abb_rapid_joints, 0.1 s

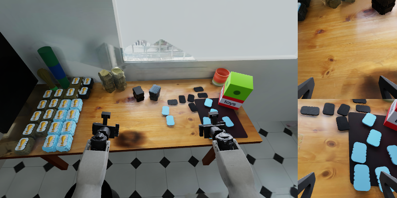R joints 7 -8 1 98 1 -40 0, 588 -275 169, 79 -7 -61, 2 -99 14, 89. L joints -7 9 1 -98 -1 40 1, 590 295 173, 79 8 -61, -2 -99 -16, 89. Torso joints -100. Base. Camera 161 59 901, 65 0 -76, 0 -100 -1
T_ROB_R: MoveAbsJ [6.9,-7.8,0.8,98.3,0.5,-39.7,-0.5], vmax, fine, tool0;
T_ROB_R: g_MoveTo 89.2;
T_ROB_L: MoveAbsJ [-6.9,8.8,0.7,-98.5,-0.9,39.6,1.0], vmax, fine, tool0;
T_ROB_L: g_MoveTo 88.9;
Set_torso [-100.0];
Set_base [0.0,0.0,0.0];

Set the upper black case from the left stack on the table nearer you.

T_ROB_R: g_MoveTo 89.8;
Set_base [9.9,1.2,0.0];
